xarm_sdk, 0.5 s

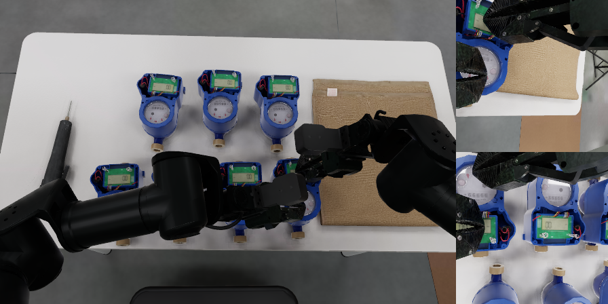R 392 -183 124, -1 37 -93, 100 6 2, 0. L 314 -181 116, 13 -70 -70, -98 -18 0, 0. Camera 146 1 958, 33 -2 -94, 1 -100 3
right.set_servo_cartesian([391.6, -183.3, 124.2, 179.0, -21.6, 93.6])
right.set_gripper_position(0)
left.set_servo_cartesian([313.6, -180.6, 116.4, -179.7, -45.4, -79.9])
left.set_gripper_position(0)

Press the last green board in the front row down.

right.set_servo_cartesian([390.7, -183.0, 126.6, 179.0, -21.6, 93.4])
left.set_servo_cartesian([318.2, -163.2, 141.4, -178.1, -43.8, -83.5])
left.set_gripper_position(136)
